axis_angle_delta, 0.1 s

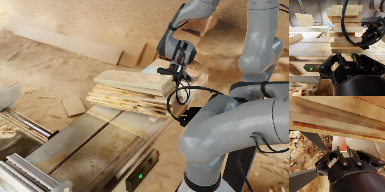R 345 -67 28, -2 72 -70, 100 3 -1, 34. L 223 2 94, 97 1 -24, 1 -100 0, 39. Camera -166 848 866, 45 -67 -59, -83 -56 0

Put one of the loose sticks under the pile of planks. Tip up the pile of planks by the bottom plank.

right position: 0.1 2.1 -0.5; rotation: -0.22 -0.64 -0.74 0.3; gripper: 0.0
left position: 0.0 0.0 0.0; rotation: -0.28 0.92 0.27 0.1; gripper: 3.9
